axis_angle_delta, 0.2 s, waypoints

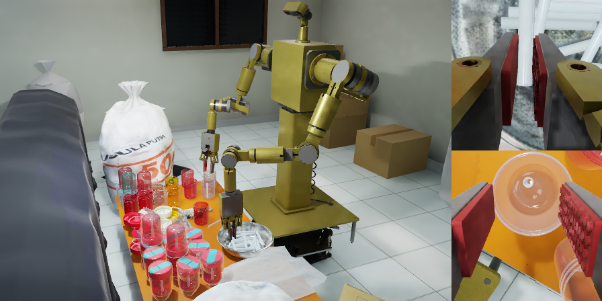R 401 -210 166, 12 13 -98, 54 -84 -4, 39. L 465 317 86, -5 -4 -100, -100 -1 6, 8. Camera 989 1675 997, -32 -88 -34, -94 34 0

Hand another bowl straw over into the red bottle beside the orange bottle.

right position: 0.0 0.0 0.0; gripper: 4.0
left position: 0.0 0.0 1.2; rotation: -0.20 0.38 0.90 0.6; gripper: 0.8
